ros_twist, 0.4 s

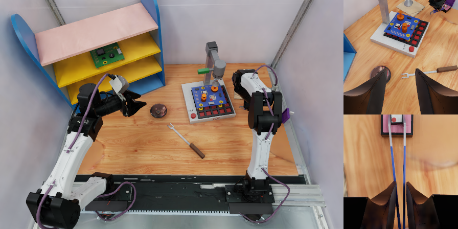R 395 -393 68, -13 -73 -67, -98 18 0, 16. L 284 144 318, 57 -80 -18, -82 -58 1, 42. Camera -180 -12 966, 52 4 -85, 2 -100 -4

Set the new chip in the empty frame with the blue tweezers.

right_twist: {linear: {x: 0.003, y: -0.001, z: 0.033}, angular: {x: 0.00, y: -0.09, z: 0.00}}
right_gripper: {position: 0.009}
left_twist: {linear: {x: 0.000, y: 0.000, z: 0.000}, angular: {x: 0.00, y: 0.00, z: 0.00}}
left_gripper: {position: 0.042}
